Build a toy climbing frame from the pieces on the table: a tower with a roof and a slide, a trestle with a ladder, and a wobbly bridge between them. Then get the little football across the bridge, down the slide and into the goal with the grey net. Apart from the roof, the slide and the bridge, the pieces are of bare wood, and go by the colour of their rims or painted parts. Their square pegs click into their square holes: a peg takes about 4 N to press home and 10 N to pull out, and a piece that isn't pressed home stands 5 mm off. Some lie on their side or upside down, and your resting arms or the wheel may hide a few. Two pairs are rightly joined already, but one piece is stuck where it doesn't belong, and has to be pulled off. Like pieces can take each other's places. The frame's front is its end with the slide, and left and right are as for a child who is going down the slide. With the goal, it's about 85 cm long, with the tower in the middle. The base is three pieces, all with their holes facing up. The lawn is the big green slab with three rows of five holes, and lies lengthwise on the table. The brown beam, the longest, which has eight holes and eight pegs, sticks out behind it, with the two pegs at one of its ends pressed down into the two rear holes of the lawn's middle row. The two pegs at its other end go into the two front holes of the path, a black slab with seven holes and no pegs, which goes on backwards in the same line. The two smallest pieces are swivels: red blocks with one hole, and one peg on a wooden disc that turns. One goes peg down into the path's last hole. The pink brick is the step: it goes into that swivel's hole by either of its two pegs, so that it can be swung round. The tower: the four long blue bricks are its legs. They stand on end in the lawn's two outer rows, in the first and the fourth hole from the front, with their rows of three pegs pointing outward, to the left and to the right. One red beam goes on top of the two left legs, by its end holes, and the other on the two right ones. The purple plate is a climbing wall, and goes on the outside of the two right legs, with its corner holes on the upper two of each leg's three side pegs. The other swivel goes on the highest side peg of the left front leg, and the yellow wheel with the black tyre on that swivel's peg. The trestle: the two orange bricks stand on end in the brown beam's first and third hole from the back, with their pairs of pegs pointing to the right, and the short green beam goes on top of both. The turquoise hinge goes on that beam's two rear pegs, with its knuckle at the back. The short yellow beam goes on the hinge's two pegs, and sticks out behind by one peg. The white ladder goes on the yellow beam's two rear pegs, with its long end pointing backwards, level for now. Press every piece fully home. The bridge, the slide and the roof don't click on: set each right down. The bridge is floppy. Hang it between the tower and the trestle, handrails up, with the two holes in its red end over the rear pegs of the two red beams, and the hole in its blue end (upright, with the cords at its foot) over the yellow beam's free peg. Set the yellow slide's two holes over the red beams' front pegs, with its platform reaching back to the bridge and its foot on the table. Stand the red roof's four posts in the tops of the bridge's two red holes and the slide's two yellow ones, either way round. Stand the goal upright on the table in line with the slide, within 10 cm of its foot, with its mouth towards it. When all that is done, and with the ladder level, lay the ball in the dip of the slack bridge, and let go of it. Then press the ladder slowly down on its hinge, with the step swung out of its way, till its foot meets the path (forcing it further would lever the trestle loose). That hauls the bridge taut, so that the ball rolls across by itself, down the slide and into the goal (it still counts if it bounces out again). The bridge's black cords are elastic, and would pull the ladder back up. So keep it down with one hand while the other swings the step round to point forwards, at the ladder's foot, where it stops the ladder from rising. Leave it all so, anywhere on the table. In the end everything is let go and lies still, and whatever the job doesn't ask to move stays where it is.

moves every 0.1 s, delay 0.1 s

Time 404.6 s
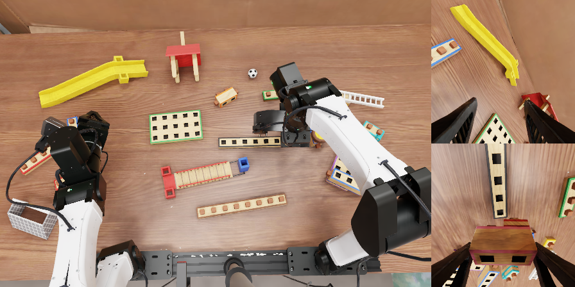C570 R551689328515598516500484599063 L420674329476549584546430554054

R507519497493496491490 L498507498
R504513498495497494490 L500503499
R503510498496497495490
R503509498496497496490
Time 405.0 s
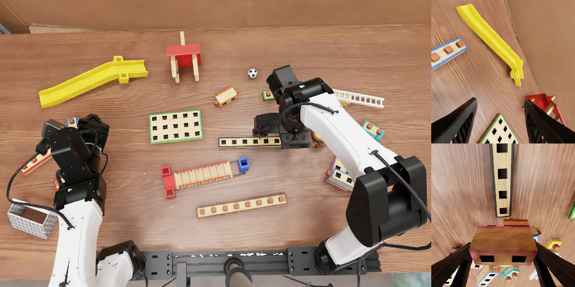C570 R552692328519597512499488599063 L419676328475551582545431556054

R503509498496497496490
R503509497496497496490
R502509497496497496490
R502507498497497496490
R502504498498498497490
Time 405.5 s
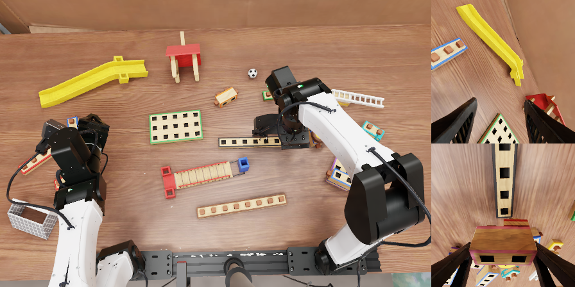C570 R552694328521597511496490599063 L419676328475551582545431556054

R501501499
hold
hold
hold
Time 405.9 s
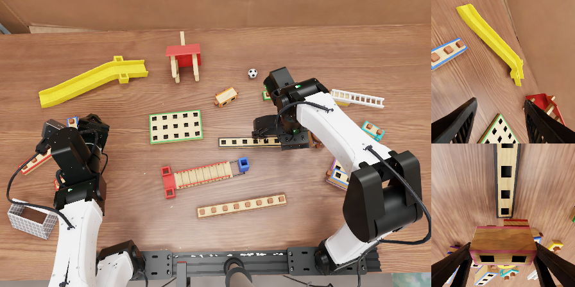C570 R552694328523597511495490599063 L419676328475551582545431556054

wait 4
R500501500
R500502499499501500490
R500506498497501500490
R500509497496501500490
R499510497496502500490
R499510497496502501490
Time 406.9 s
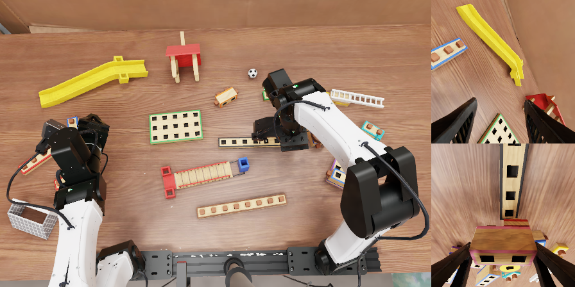C570 R553697327525597506495495600063 L419676328475551582545431556054

R498508498496502501490
R498506498497502501490
R498502500499502502490
R497499502501502502490
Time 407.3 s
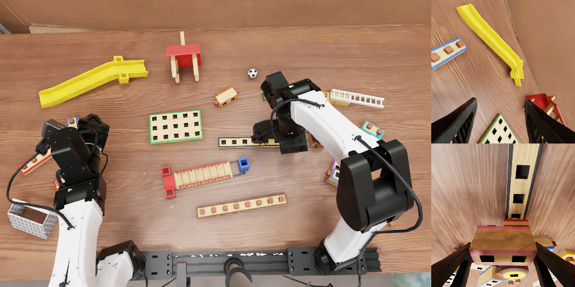C570 R553700326526597502495499600063 L419676328475551582545431556054

R497498502501502502490
R497498502501502502490
R497498502501502503490
R497498502501502502490
R498498502
R498498502
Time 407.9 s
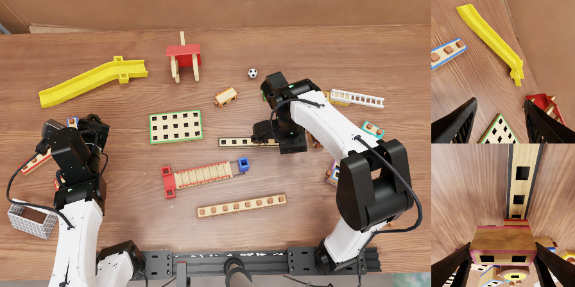C570 R553700325525597502496499600063 L419676328475551582545431556054

R499498502
R499498503
R499498503
R500498503
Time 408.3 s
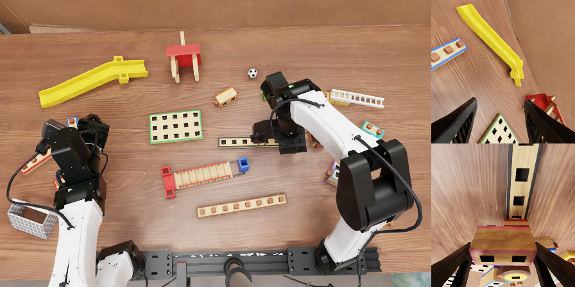C570 R553700325525597502497499600063 L419676328475551582545431556054

R500499502
hold
hold
hold
hold
hold
R500500501501500501490
R500500502
R500500501
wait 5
R500500501
R501500501502500500490
R501500501
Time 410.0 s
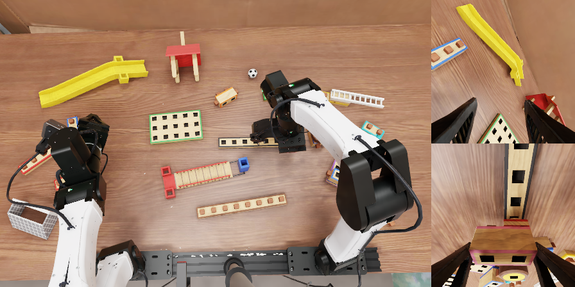C570 R552699326524597503497498600063 L419676328475551582545431556054

hold
R502500498
R502500498
R502500498
R502500498
R502500498
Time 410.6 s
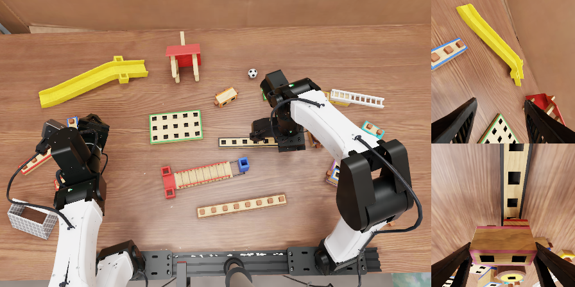C570 R552699327523597504497497600063 L419676328475551582545431556054

R501499498
hold
hold
hold
